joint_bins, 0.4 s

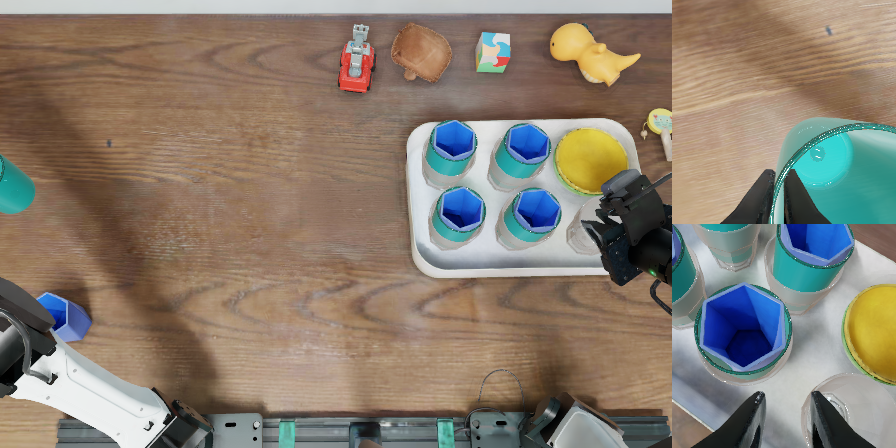R joints -33 71 48 -41 -37 -60, 285 -316 173, 62 31 -72, 54 -83 11, 24. L joints 47 121 123 -78 23 59, 350 547 223, 44 -8 -89, -23 -97 -2, 6. Camera 35 51 906, 32 -1 -95, -1 -100 1

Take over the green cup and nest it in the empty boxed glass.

159 105 116 142 132 159 66 114 104 95 135 130 124 0
